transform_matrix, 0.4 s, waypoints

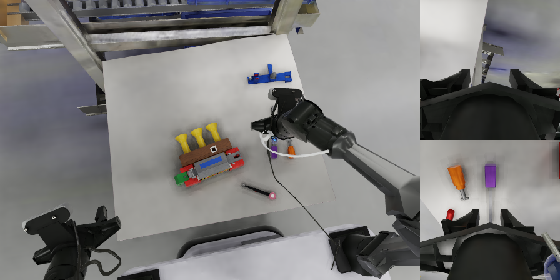R 352 -146 35, 21 -5 -98, 24 97 0, 36. L 204 340 150, 55 12 -82, -21 98 0, 58. Camera 161 84 750, 27 -6 -96, -19 -98 1
right matrix: -0.949 0.237 0.207 0.352 0.232 0.971 -0.052 -0.146 -0.213 -0.001 -0.977 0.035; gripper: 0.036
left matrix: -0.805 -0.214 0.553 0.204 -0.178 0.977 0.119 0.340 -0.566 -0.002 -0.825 0.150; gripper: 0.058

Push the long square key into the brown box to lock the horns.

right matrix: -0.951 0.229 0.207 0.352 0.221 0.973 -0.059 -0.143 -0.215 -0.010 -0.977 0.024; gripper: 0.020
left matrix: -0.805 -0.213 0.553 0.204 -0.177 0.977 0.118 0.340 -0.566 -0.002 -0.825 0.150
